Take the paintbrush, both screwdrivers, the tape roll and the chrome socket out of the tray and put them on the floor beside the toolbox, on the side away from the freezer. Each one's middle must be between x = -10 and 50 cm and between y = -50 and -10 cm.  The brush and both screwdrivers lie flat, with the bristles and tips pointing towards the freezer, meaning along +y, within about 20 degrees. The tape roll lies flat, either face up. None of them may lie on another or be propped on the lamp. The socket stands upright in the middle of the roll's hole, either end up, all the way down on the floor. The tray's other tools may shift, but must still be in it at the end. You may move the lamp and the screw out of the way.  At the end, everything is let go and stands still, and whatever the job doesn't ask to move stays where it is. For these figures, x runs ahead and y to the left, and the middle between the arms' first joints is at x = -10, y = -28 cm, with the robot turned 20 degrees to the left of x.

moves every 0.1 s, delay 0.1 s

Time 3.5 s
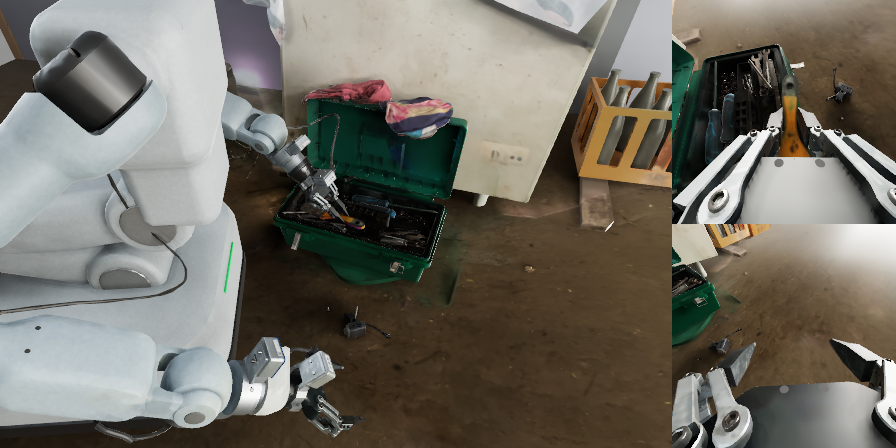C542 R510684343576560526534498406102e377591311 L506689464566567467444515418022e375611518

L491507465505513499490
L490509464505513500490
L491509466504513500490
L490510467504513501490
L490512467505513501490
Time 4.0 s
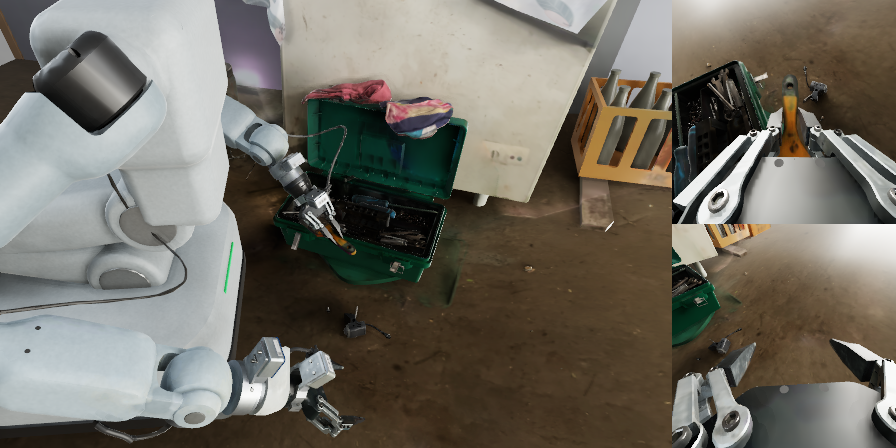C542 R510684343576560526534498406102e377591311 L502692447558570458427521435022e383614521

L491510469504513500490
L490511469504513501490
L490513468505514501490
L492512470504512501490
L492513470503512502490
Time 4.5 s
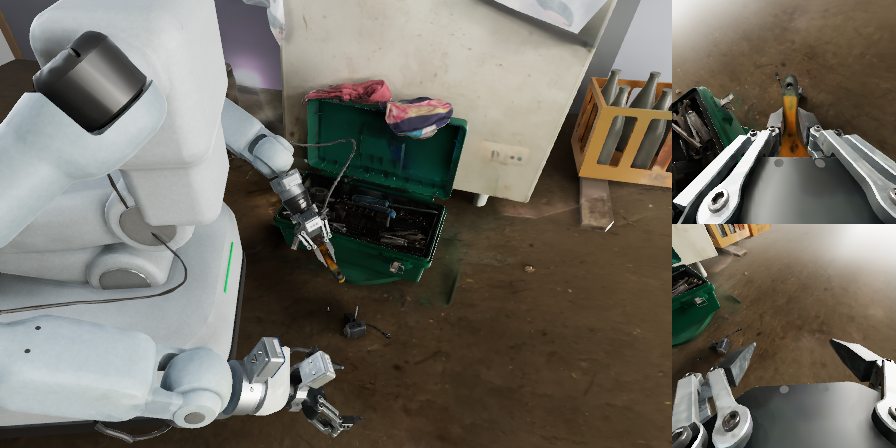C542 R510684343576560526534498406102e377591311 L497697431546574451414525455022e393620522

L491515468504514502490e522517488
L493513472504512502490e518516486
L492514472503512502490
L491516471504514502490
L492515473503512502490
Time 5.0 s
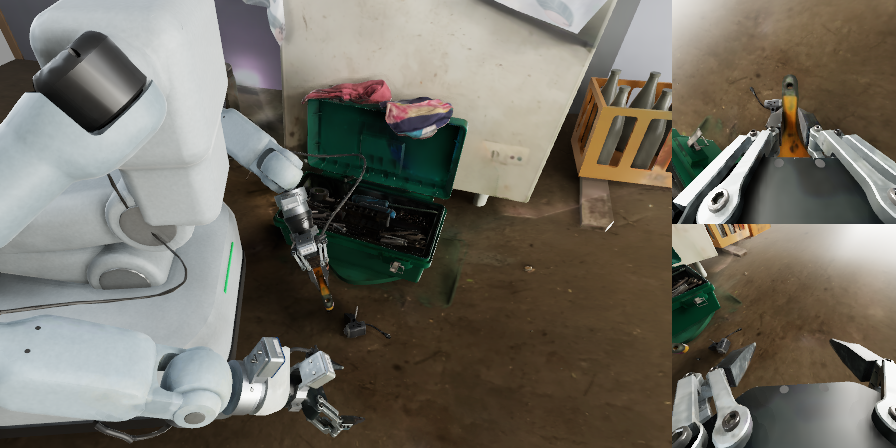C542 R510684343576560526534498406102e377591311 L492703416532579447405523478022e404627517

L493516473502512503490
L492520471501514503490e523514480
L494518473501513503490e520514478
L493521475500512504490
L493523474498513504490
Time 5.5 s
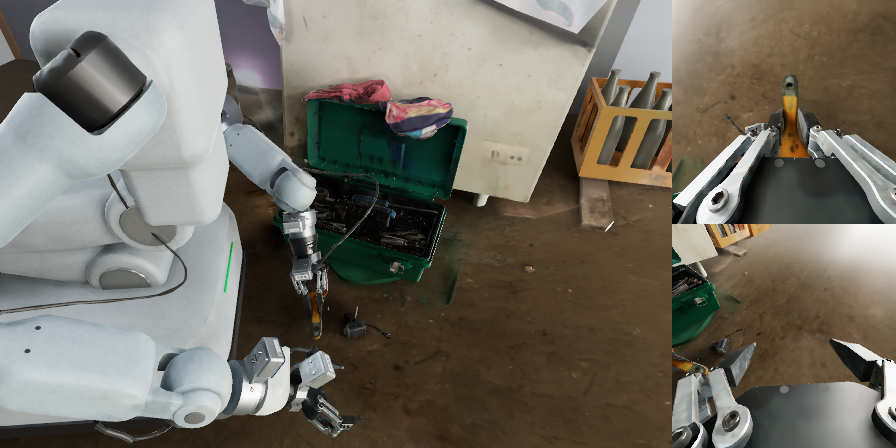C542 R510684343576560526534498406102e377591311 L488711402515581443402519501022e417633509

L494522477498512504490
L494525479495511505490
L494528478491511506490
L495526488494508506490
L497530493496505505490
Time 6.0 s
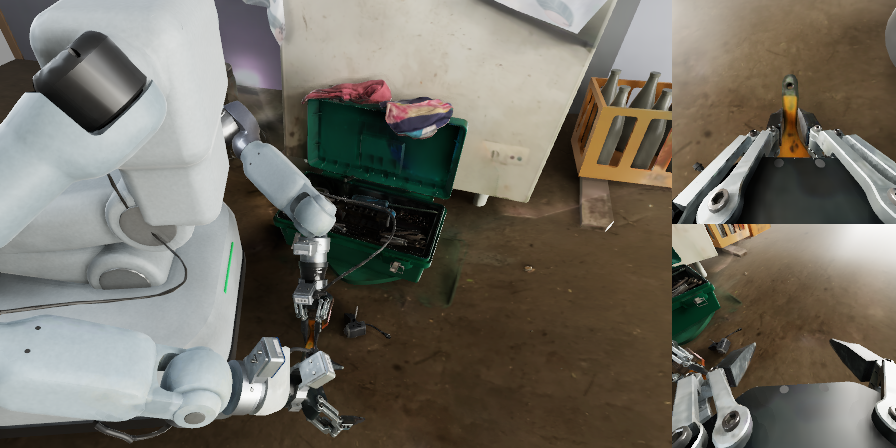C542 R510684343576560526534498406102e377591311 L485721390496575434403512520022e428637501

L498533491494505504490
L497528495496503503490
L499527502
L500524500
L499519499e511500495
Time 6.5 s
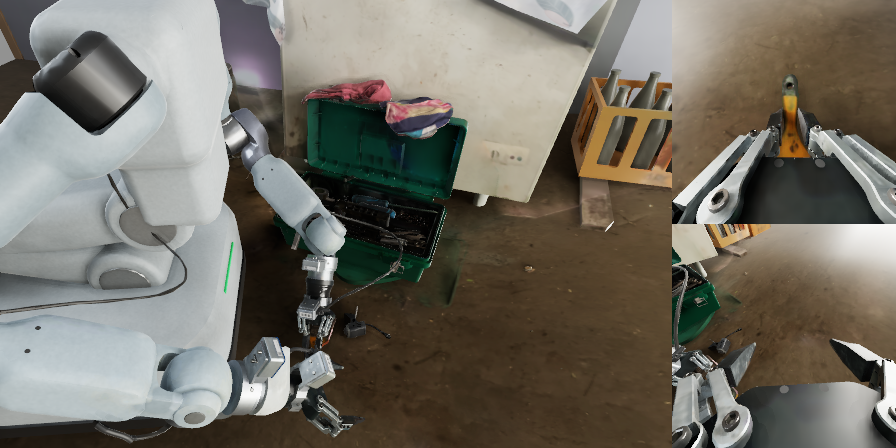C542 R510684343576560526534498406102e377591311 L485733387489570429404510525022e434638494

L499510501501500501517e509499500
L499503501500501501517
L499502501500500500515
L499502501500500500505
L498502500
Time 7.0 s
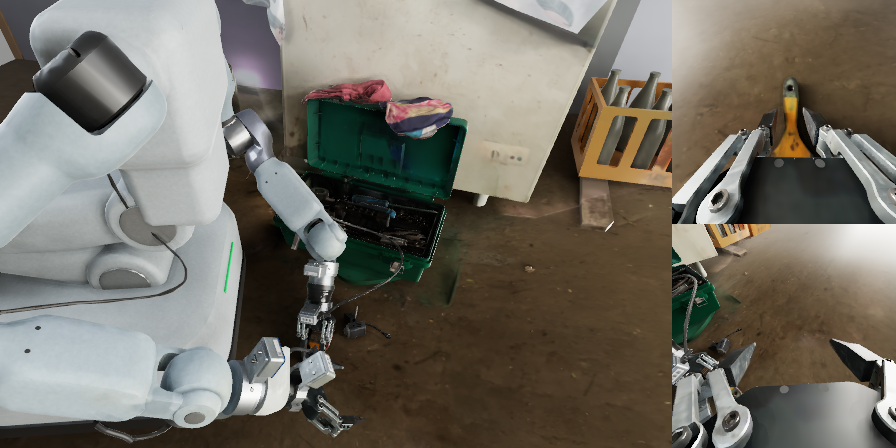C542 R510684343576560526534498406102e377591311 L485736387488570429404509525037e436638493

L498502500
L498502500
L499492501
L500483502
L502478503
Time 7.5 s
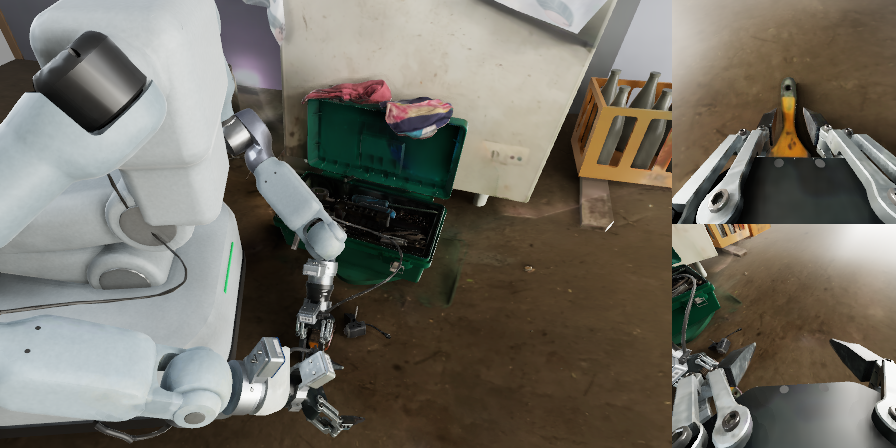C542 R510684343576560526534498406102e377591311 L484735388488570430404508525037e436638494

L502476502
L501485500
L501493498
hold
hold
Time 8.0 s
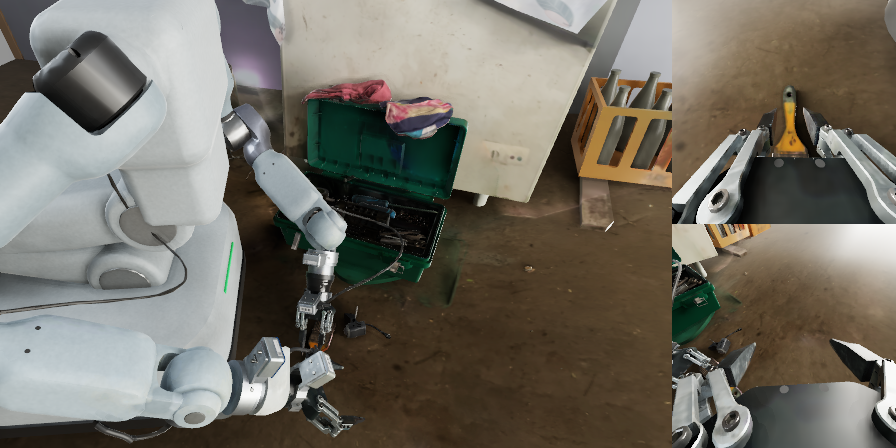C542 R510684343576560526534498406102e377591311 L485729388488570429404509525037e434637499

L502494509504495500500
L504489519507490500500
L506483526508486500500
L506479528508485500500
L504484517505491500500
L505484517504491500492
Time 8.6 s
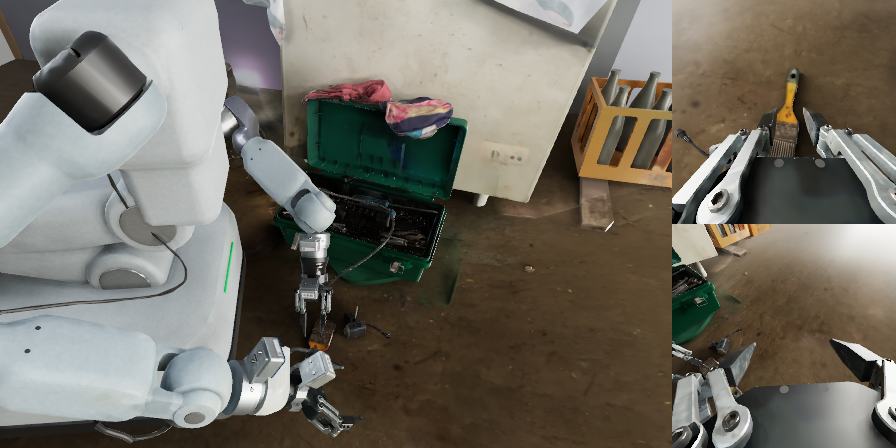C542 R510684343576560526534498406102e377591311 L486724399499578438400505508037e426635505

L507483526505487500492
L505484524504489500493
L504483522502490501500
L507481526502488501500
L507482530502487501500
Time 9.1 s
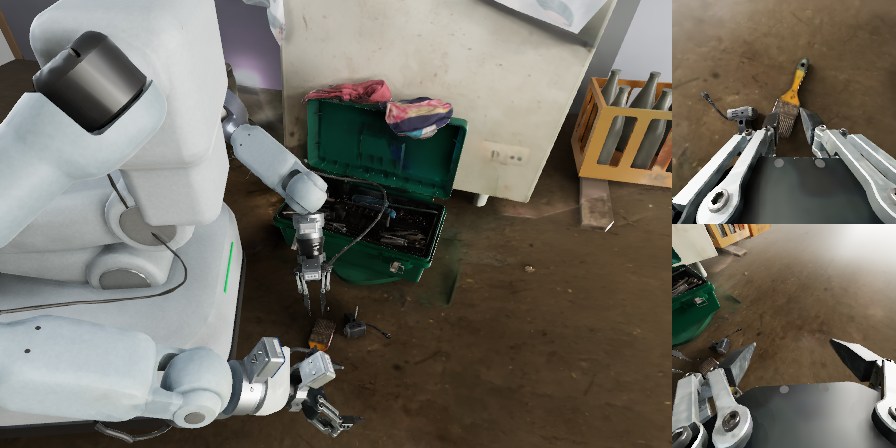C542 R510684343576560526534498406102e377591311 L488717412509583445401503488029e417632512

L507480527500488501500e473493507
L507480530498488501500e471492506
L507480532497488501500
L505488522498492501500
L506488521496493500500
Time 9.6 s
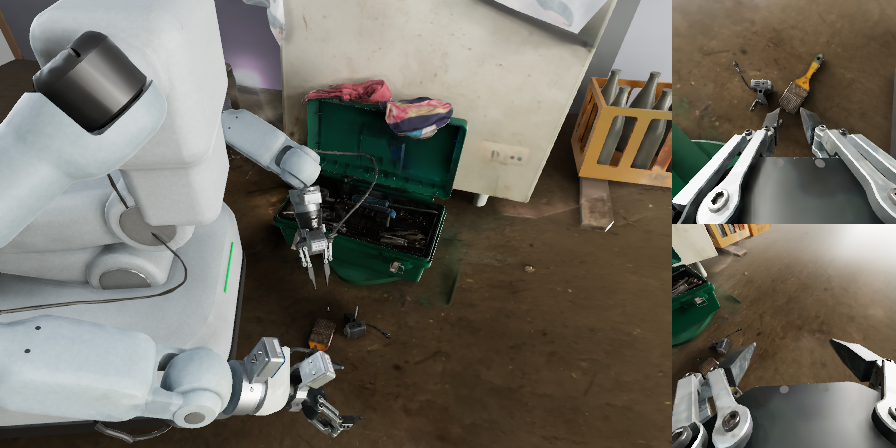C542 R510684343576560526534498406102e377591311 L491708426518583446405500468029e405627517

L507484526494491501500
L508483535494489501500e474488506
L509483533493489500500e474489503
L507486534493490501500
L508487537494490500500
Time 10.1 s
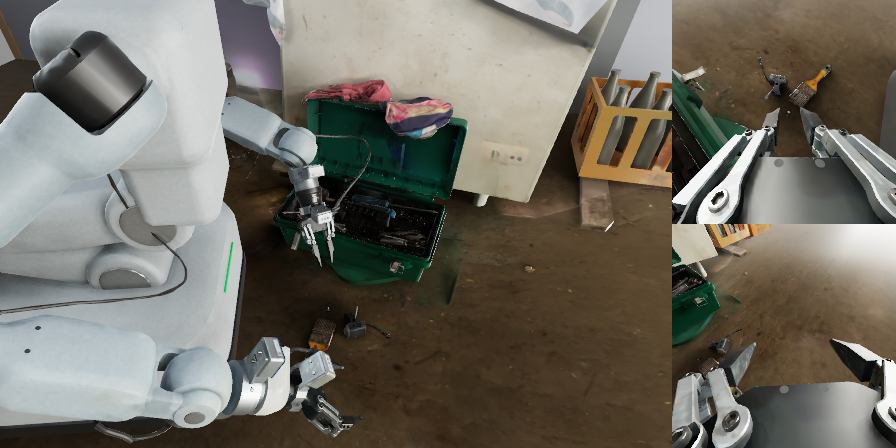C542 R510684343576560526534498406102e377591311 L494700439526576441412493453029e395622519

L506492525497493500500
L505495525498494500500
L508491529496492500500
L509492539496490500500
L504497526498494500500
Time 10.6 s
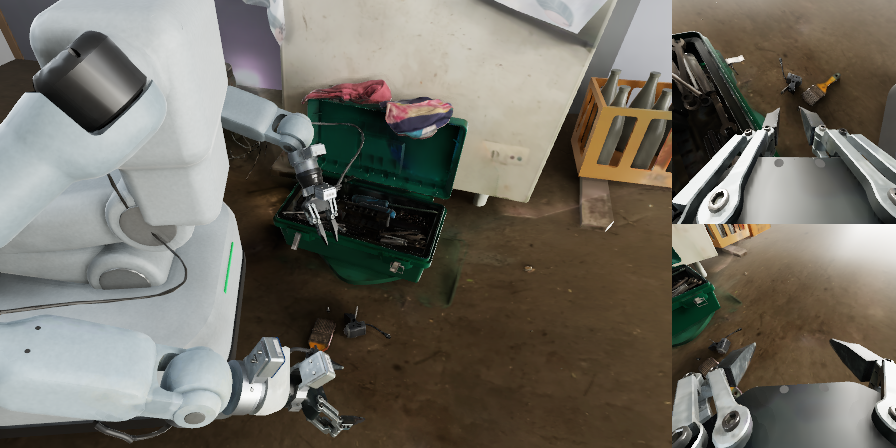C542 R510684343576560526534498406102e377591311 L497695453534571439419489442029e388617522

L504498526499494500500
L506496529497493500500
L507497534498492500500
L505499528499494500500
L504499521499495499500
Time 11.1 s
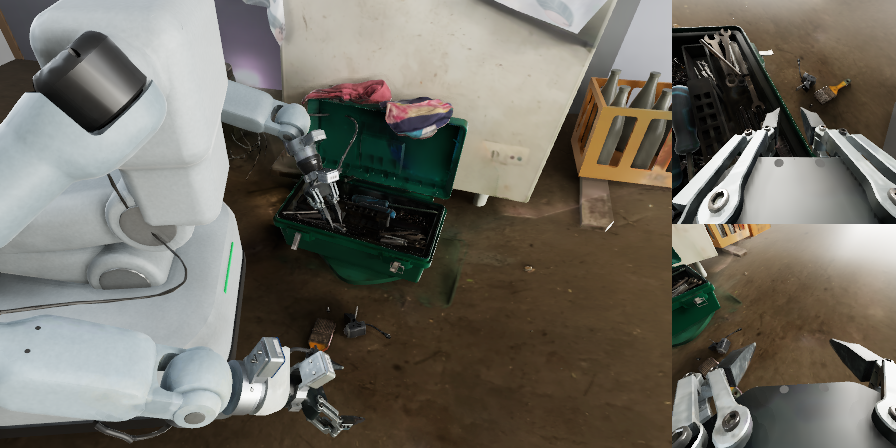C542 R510684343576560526534498406102e377591311 L500693467542569440426487434029e384614522

L504499518499496499500
L503500516499496500500
L503500513500497500500
L502500510500498500500
L502500508499498500500
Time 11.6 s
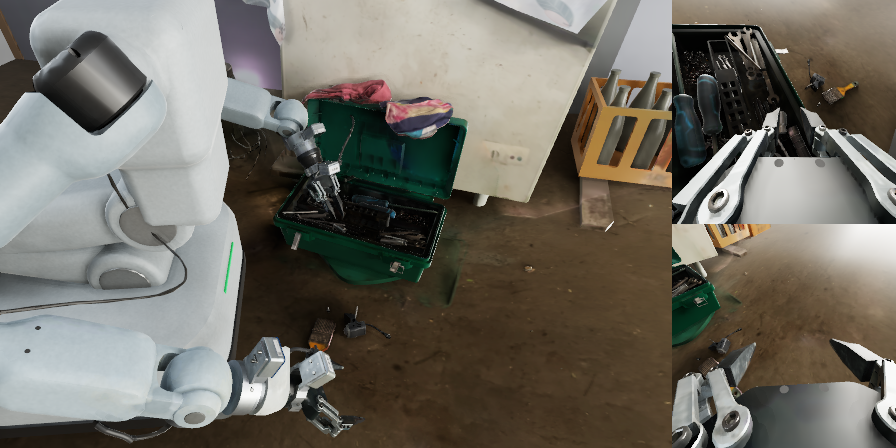C542 R510684343576560526534498406102e377591311 L502692474546568442430487429029e382613522

L502500509
L501501509500498500500
L502500509
L501500506
L501500503
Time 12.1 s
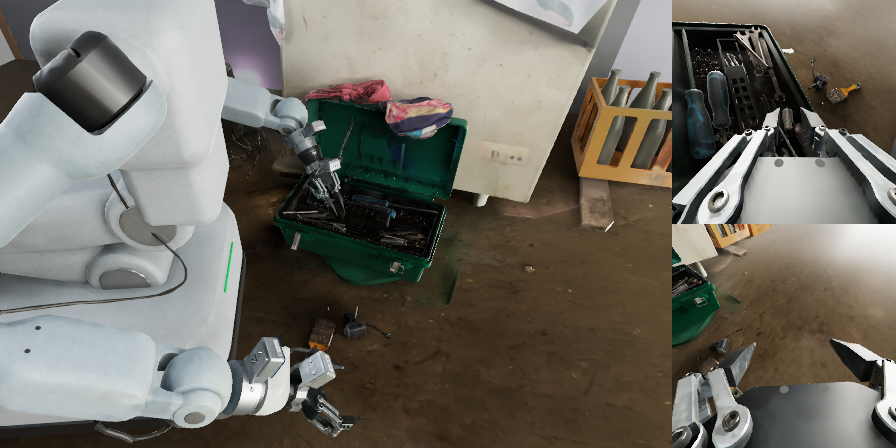C542 R510684343576560526534498406102e377591311 L502692478547567443432486428029e382613522

hold
hold
L502512496502498502500
L505524492504498504500
L504526489503499504500
L504523493
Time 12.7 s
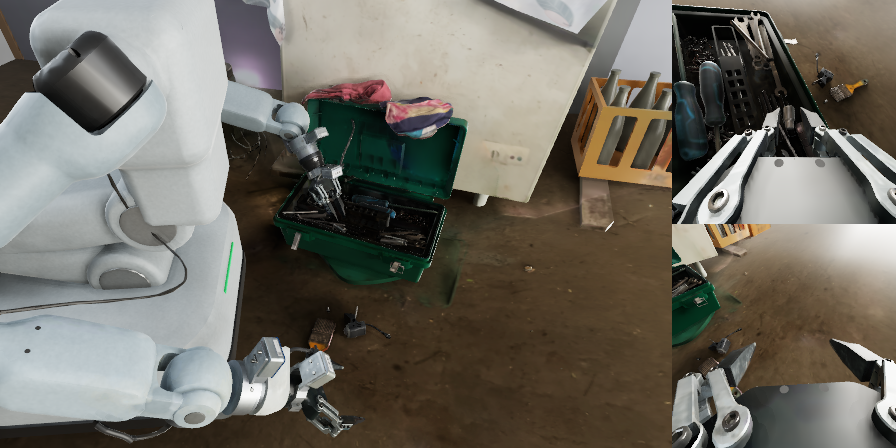C542 R510684343576560526534498406102e377591311 L503698476546571446434486426029e384615521

L501520496
L500517498
L500509500501499500471
L501503500501499500471
L500500499500500500481
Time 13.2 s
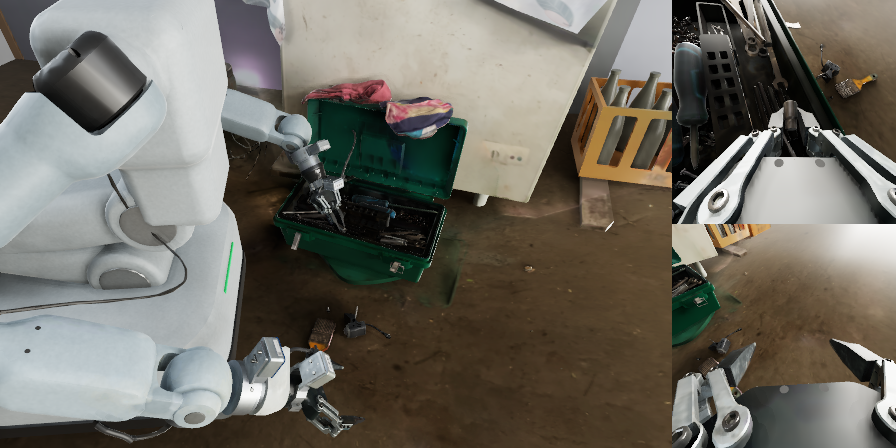C542 R510684343576560526534498406102e377591311 L504705475545572447434486426019e386618519

L500500499500500500482
L500500499500500500482
hold
L501486500
L502472501
L502462500498500498490
L501462498497500496490
